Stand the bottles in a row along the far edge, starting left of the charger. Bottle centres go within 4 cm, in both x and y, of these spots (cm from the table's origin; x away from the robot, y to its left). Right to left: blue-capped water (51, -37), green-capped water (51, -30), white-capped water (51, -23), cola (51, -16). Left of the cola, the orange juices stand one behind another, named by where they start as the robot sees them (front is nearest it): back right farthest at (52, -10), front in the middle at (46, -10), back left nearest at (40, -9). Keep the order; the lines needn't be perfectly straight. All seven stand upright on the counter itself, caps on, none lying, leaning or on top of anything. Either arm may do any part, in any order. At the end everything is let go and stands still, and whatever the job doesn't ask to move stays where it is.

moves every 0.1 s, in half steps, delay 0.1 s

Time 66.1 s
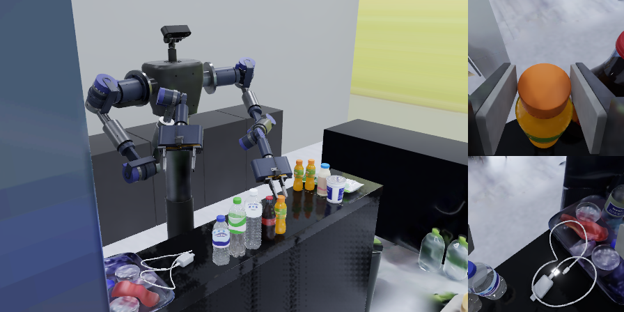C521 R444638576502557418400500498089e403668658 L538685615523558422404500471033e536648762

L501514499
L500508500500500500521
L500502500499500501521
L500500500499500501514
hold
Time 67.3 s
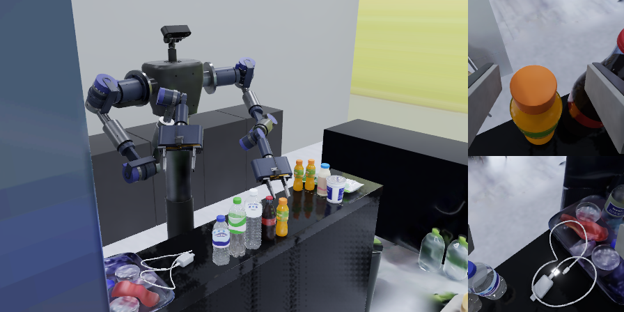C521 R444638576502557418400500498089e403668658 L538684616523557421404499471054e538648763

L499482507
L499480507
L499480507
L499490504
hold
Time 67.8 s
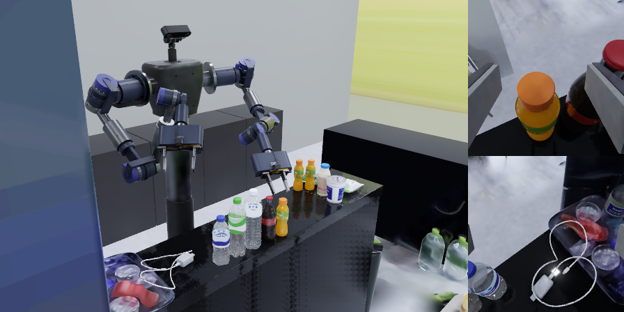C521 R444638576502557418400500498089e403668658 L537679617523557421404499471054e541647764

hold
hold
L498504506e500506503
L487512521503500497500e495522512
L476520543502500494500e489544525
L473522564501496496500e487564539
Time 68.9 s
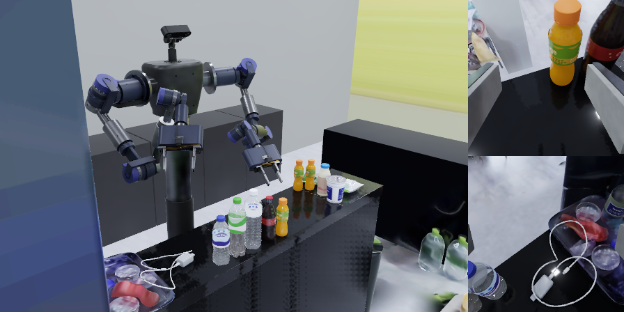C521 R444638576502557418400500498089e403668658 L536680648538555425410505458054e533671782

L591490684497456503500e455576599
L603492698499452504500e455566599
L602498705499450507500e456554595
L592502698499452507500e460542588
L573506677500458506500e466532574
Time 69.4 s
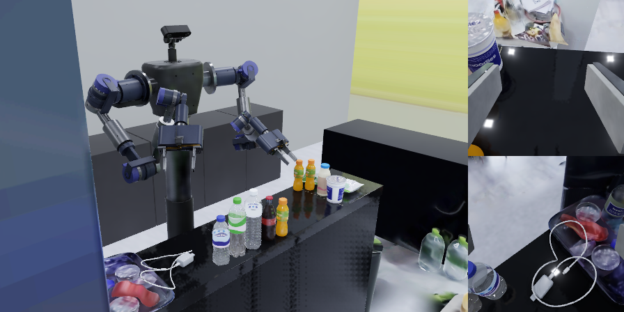C521 R444638576502557418400500498089e403668658 L564677705567555450440500420054e522689808

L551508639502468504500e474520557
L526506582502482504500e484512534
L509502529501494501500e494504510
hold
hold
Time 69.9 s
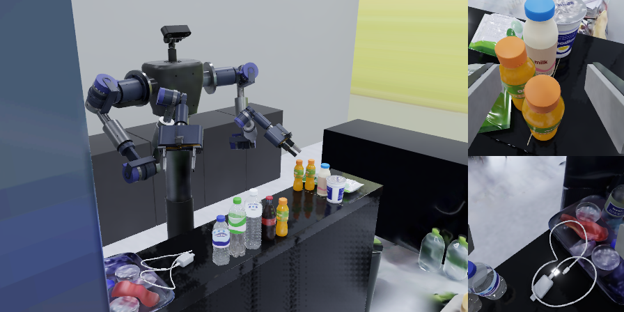C521 R444638576502557418400500498089e403668658 L571678725572557461453500412054e517693818

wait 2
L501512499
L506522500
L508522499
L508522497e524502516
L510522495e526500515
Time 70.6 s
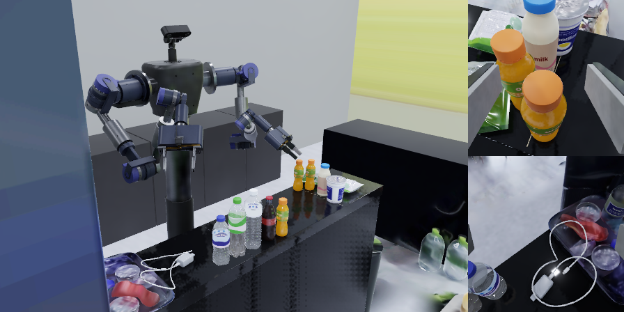C521 R444638576502557418400500498089e403668658 L573682724572557461453499412054e518693820

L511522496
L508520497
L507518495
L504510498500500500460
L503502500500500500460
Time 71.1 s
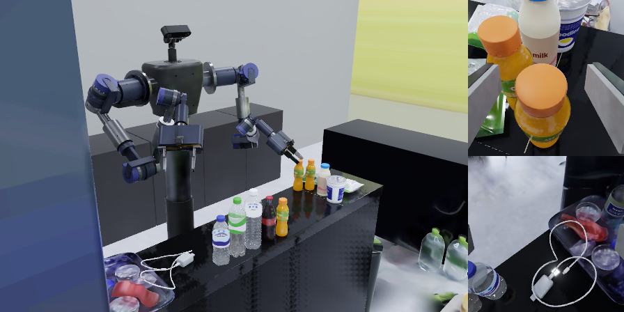C521 R444638576502557418400500498089e403668658 L574687723572557461452500412045e521694823

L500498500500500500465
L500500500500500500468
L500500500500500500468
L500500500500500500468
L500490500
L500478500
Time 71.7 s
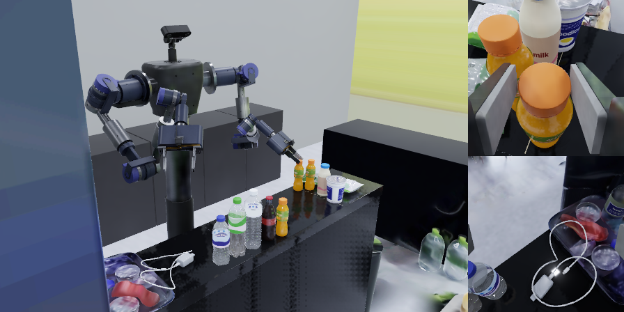C521 R444638576502557418400500498089e403668658 L575687723572557461452500412033e521693823

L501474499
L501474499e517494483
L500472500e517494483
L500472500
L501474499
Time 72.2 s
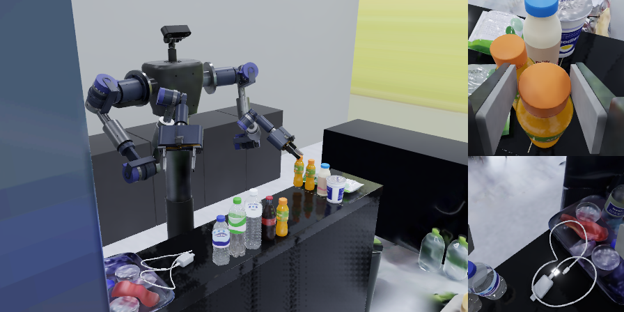C521 R444638576502557418400500498089e403668658 L575680724572558462453500412033e524692818

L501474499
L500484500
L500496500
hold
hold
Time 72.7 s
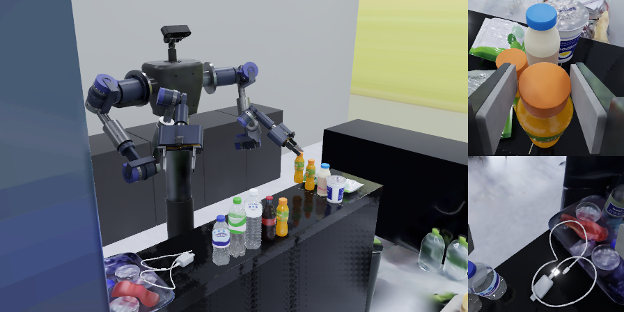C521 R444638576502557418400500498089e403668658 L575677723572558462453500412033e525691814

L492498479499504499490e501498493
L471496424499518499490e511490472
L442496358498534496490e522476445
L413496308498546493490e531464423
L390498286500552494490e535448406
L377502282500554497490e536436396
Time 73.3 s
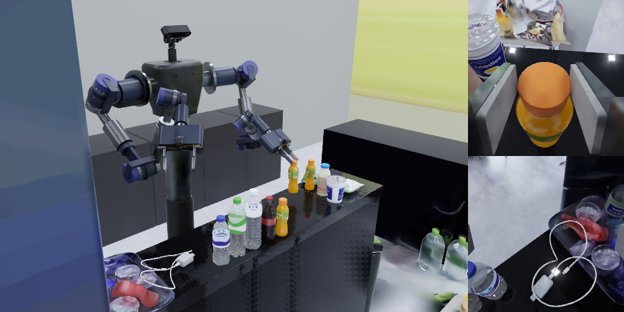C521 R444638576502557418400500498089e403668658 L559677689560555442429502429033e529685802

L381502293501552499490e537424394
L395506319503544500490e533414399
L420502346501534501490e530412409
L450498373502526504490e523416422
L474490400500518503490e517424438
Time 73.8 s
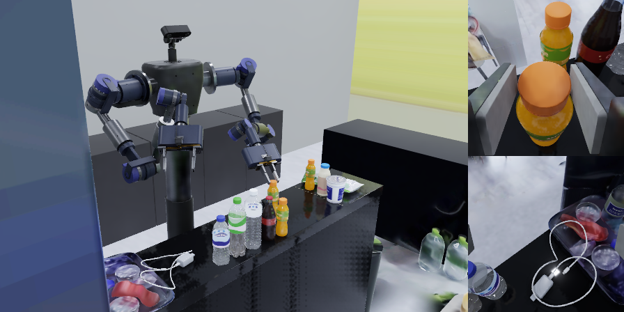C521 R444638576502557418400500498089e403668658 L532680640531557424407502464033e538665777

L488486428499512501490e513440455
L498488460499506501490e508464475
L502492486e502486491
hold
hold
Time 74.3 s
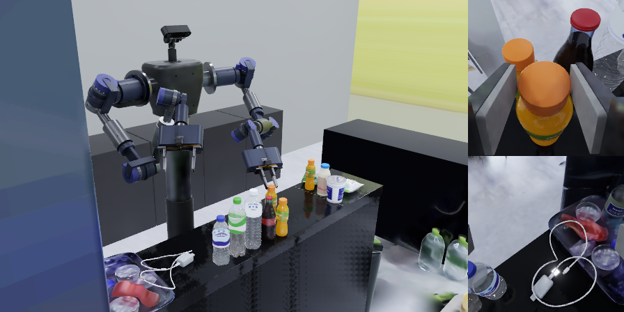C521 R444638576502557418400500498089e403668658 L529678627524557422404500471033e540654768

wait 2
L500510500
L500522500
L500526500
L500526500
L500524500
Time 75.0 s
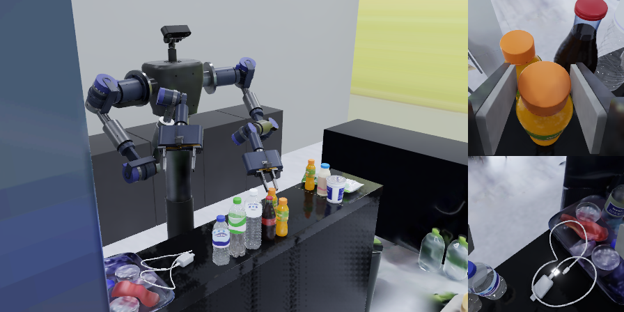C521 R444638576502557418400500498089e403668658 L530682626524557421404500471033e540655769

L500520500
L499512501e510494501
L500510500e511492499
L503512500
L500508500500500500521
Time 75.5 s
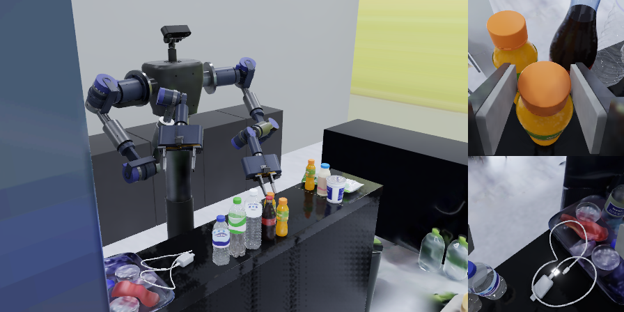C521 R444638576502557418400500498089e403668658 L529686626523557421404500471033e541655770

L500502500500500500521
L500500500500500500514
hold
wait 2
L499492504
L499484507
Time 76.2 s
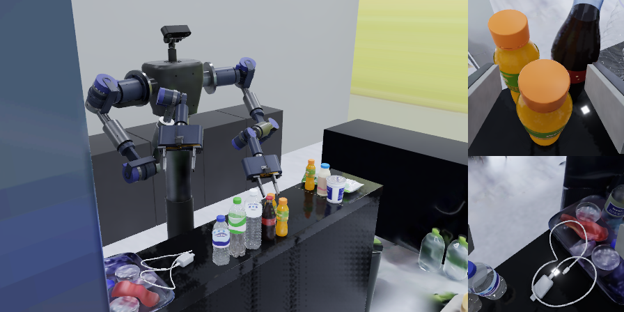C521 R444638576502557418400500498089e403668658 L529686626523557421404500472054e541655770

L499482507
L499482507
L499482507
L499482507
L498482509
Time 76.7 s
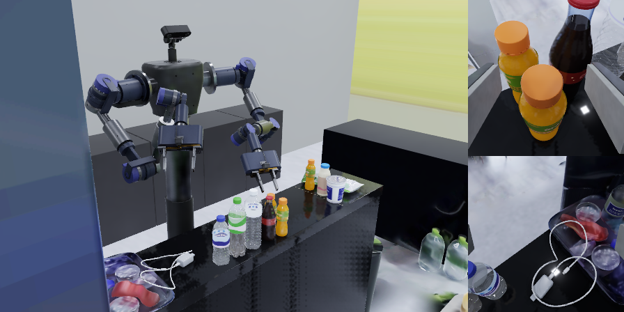C521 R444638576502557418400500498090e403668658 L528681629523557421404500472054e542655770

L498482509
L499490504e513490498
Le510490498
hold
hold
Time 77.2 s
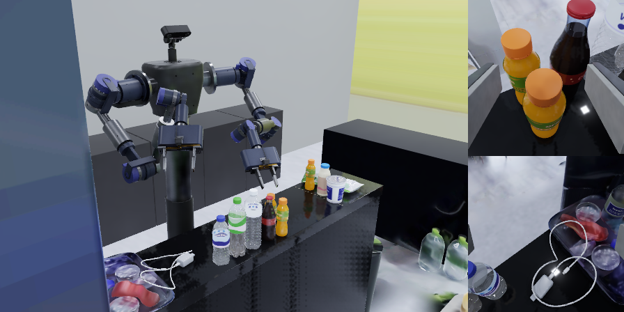C521 R444638576502557418400500498090e403668658 L528679630524557421404500472054e544654770

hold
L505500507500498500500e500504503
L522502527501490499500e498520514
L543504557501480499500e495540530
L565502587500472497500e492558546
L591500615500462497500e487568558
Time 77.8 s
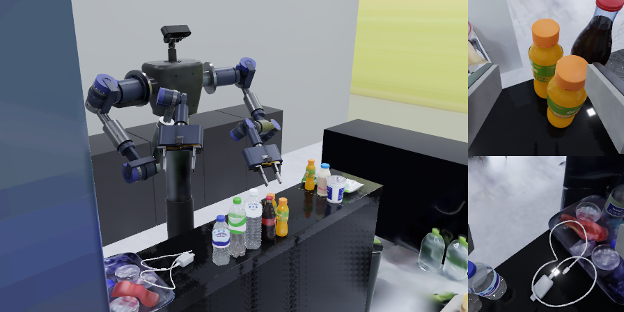C521 R444638576502557418400500498090e403668658 L534678639533557424408502462054e543659775

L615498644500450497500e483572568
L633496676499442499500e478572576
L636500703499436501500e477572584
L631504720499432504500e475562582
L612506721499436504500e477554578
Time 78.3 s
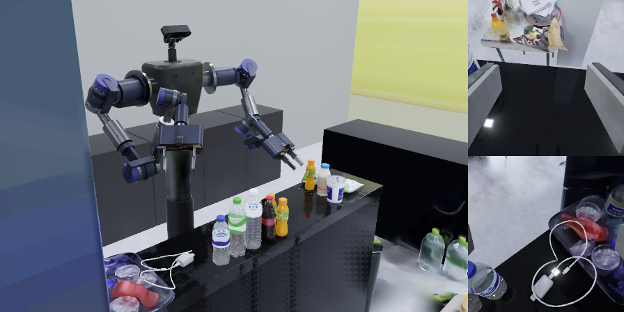C521 R444638576502557418400500498090e403668658 L572676691570556455446501416054e538678795

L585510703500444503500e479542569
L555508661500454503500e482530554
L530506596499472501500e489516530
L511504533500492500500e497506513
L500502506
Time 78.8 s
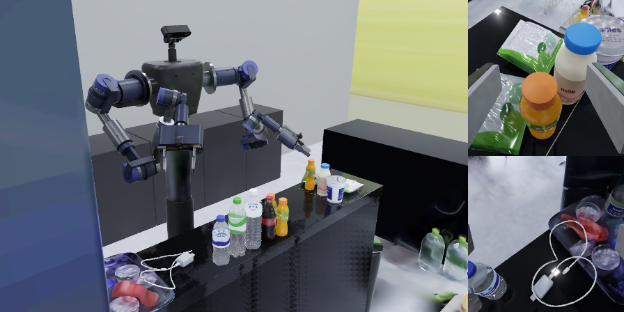C521 R444638576502557418400500498090e403668658 L586678726580557481477500403054e534686807

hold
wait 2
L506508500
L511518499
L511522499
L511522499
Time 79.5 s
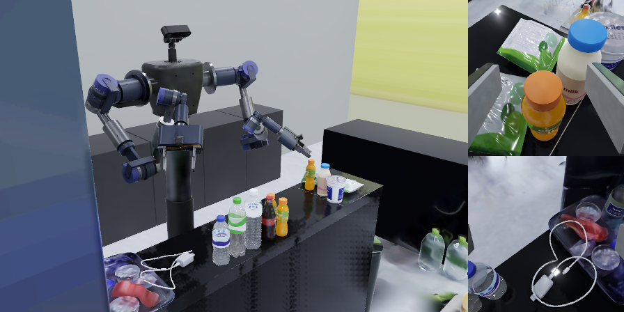C521 R444638576502557418400500498090e403668658 L587680726580557481477500403054e534687809

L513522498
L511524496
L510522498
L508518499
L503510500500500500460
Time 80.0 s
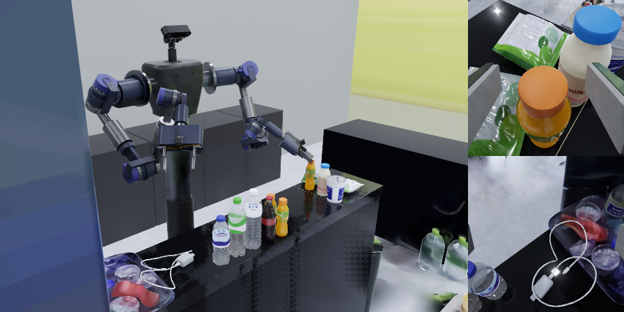C521 R444638576502557418400500498090e403668658 L590686725580557481477500403054e534688812

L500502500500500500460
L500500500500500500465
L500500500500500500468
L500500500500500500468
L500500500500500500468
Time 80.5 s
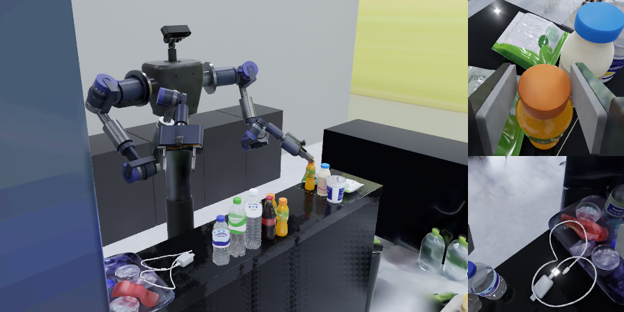C521 R444638576502557418400500498090e403668658 L590687725580557481477500403033e535688813

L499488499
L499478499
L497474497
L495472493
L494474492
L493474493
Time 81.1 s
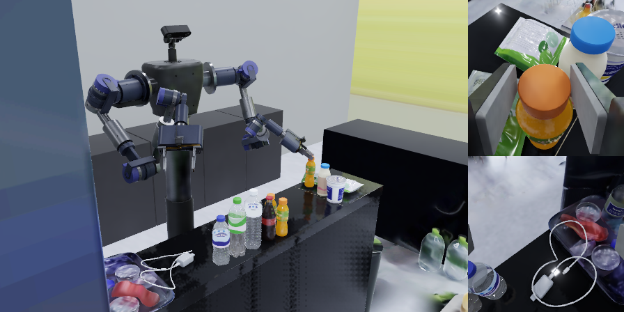C521 R444638576502557418400500498090e403668658 L589681725580557481477500403033e535687809

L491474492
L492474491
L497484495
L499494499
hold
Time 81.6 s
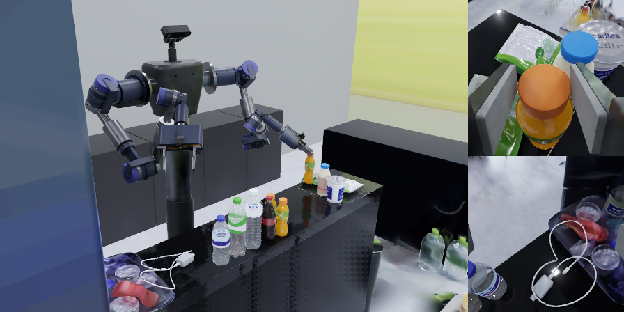C521 R444638576502557418400500498090e403668658 L588677723580557481477500403033e535685805

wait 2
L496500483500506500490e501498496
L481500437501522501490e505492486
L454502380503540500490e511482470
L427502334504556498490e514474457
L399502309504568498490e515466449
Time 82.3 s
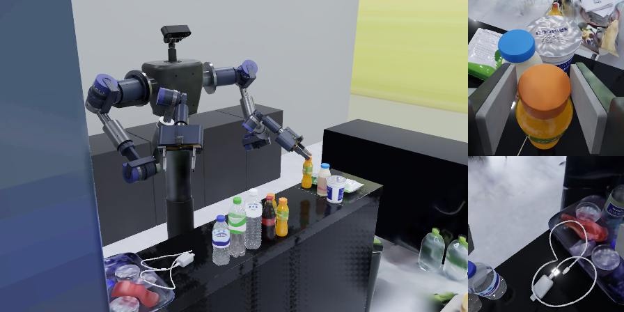C521 R444638576502557418400500498090e403668658 L581677704574558465456502410033e537682800

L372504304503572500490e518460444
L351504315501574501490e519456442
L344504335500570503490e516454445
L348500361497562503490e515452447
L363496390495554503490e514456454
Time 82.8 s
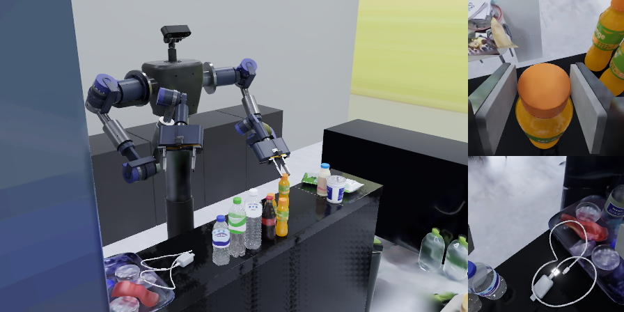C521 R444638576502557418400500498090e403668658 L543679655535559427409503458033e541672786

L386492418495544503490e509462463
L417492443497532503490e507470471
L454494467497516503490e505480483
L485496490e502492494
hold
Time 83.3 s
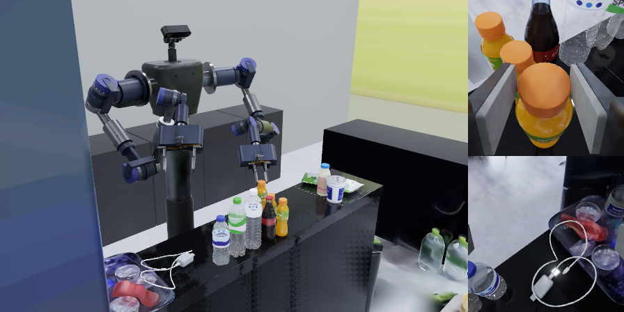C521 R444638576502557418400500498090e403668658 L520678638510557419401500488033e543664778

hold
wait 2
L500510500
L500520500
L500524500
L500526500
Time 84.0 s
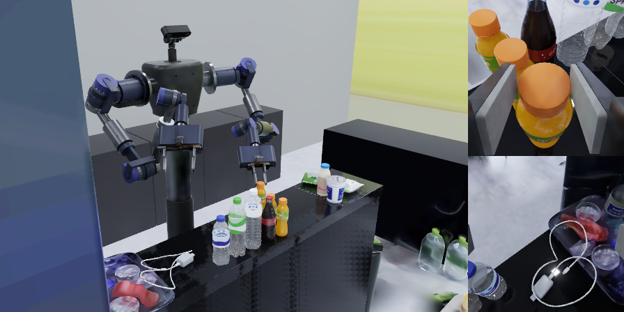C521 R444638576502557418400500498090e403668658 L519680638509557418401499488033e543664779

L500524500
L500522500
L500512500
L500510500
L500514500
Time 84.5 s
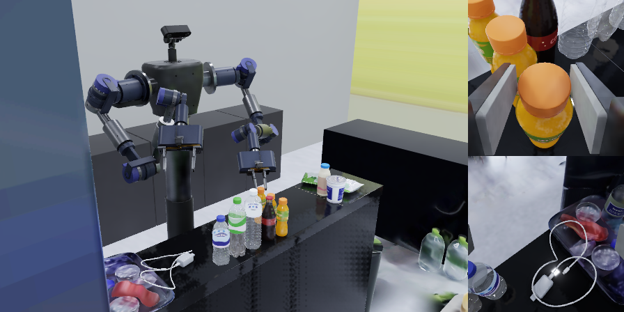C521 R444638576502557418400500498090e403668658 L519686638510557418401499488033e542666780

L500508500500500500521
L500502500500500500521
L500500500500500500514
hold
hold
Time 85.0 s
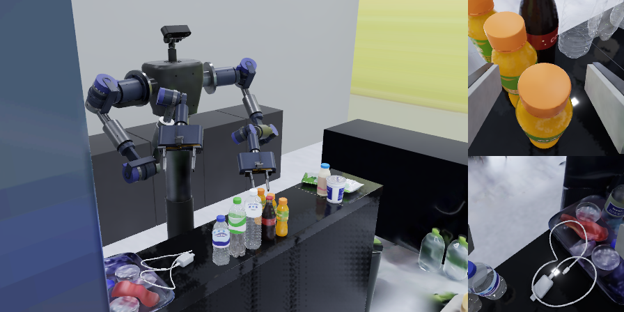C521 R444638576502557418400500498090e403668658 L519687638510557418401499488054e542667781

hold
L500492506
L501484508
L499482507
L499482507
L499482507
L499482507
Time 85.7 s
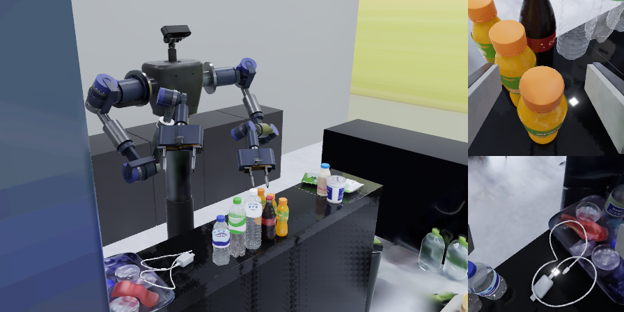C521 R444638576502557418400500498090e403668658 L519683640509557418401499488054e543666781

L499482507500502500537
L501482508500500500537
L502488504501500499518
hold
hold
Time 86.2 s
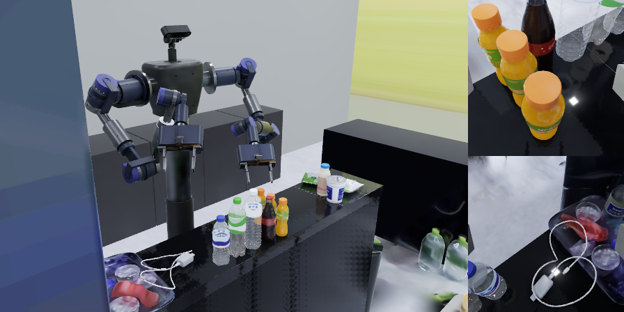C521 R444638576502557418400500498090e403668658 L519679641509557418401500489091e544665781

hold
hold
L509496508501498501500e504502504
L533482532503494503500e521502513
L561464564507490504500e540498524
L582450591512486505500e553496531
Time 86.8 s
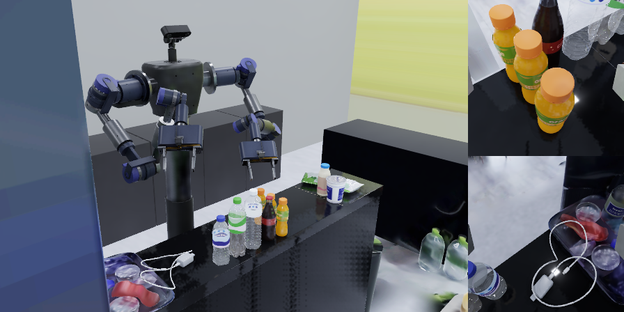C521 R444638576502557418400500498090e403668658 L524675647511559420401499486091e547665783

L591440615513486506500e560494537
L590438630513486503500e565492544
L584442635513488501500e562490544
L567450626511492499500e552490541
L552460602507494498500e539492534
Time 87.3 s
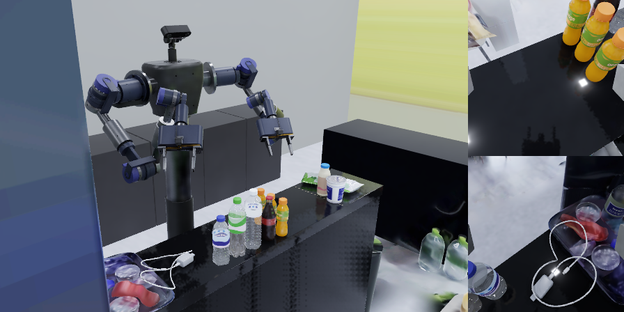C521 R444638576502557418400500498090e403668658 L546660680518569430404498473091e562663792

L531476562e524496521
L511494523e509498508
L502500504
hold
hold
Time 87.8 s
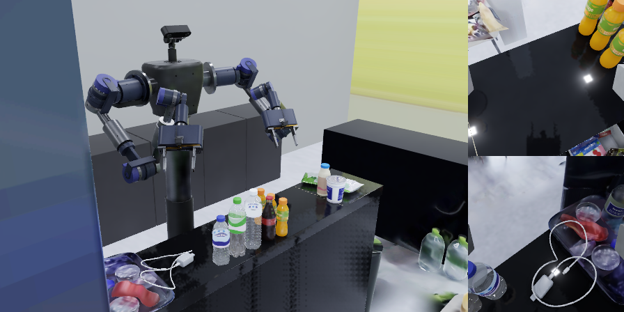C521 R444638576502557418400500498090e403668658 L552656691520570431404499471091e567662797

hold
hold
hold
hold
hold
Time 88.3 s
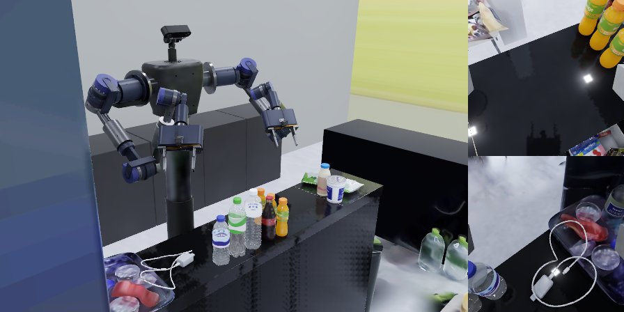C521 R444638576502557418400500498090e403668658 L552656691520570431404499471091e567662797

hold
hold
hold
hold
hold
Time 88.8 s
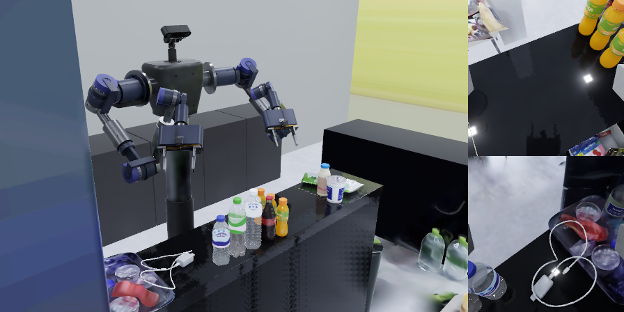C521 R444638576502557418400500498090e403668658 L552656691520570431404499471091e567662797

done
